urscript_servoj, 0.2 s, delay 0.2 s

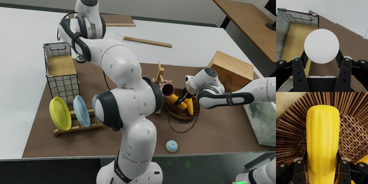R joints 12 15 24 -120 -8 147 -3, 505 -2 54, 17 15 -97, 69 -72 1, 44. L joints 0 11 18 -89 -2 129 -8, 703 634 343, 47 20 -86, 46 -89 5, 59. Camera -212 522 966, 64 -21 -74, -11 -98 18
servoj([0.2110, 0.2703, 0.4103, -2.0961, -0.1311, 2.5621, -0.0545]) # right
rq_move(125) # right
servoj([-0.0029, 0.1941, 0.3201, -1.5457, -0.0431, 2.2578, -0.1443]) # left
rq_move(84) # left

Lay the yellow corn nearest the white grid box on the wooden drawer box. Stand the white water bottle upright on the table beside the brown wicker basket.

servoj([0.1495, 0.1838, 0.4179, -2.0768, -0.0110, 2.4635, -0.2127]) # right
rq_move(240) # right
servoj([-0.0675, 0.1178, 0.2773, -1.6310, 0.0042, 2.2695, -0.1557]) # left
rq_move(201) # left
